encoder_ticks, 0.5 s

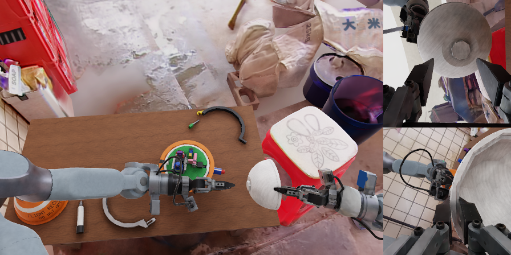R joints -75 -11 -11 105 109 1 -68, 300 -231 649, 30 95 -12, 48 -26 -84, 10. L joints 155 52 -72 -100 40 -8 -46, 332 -103 602, -8 -99 -9, 18 8 -98, 48. Camera 103 31 1381, 50 -4 -87, -8 -100 0
1196,1919,1919,3243,3292,2063,1278,10,3812,2643,1228,909,2508,1961,1530,48

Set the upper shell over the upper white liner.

1190,1938,1914,3239,3297,2061,1254,0,3825,2682,1256,933,2494,1990,1479,50
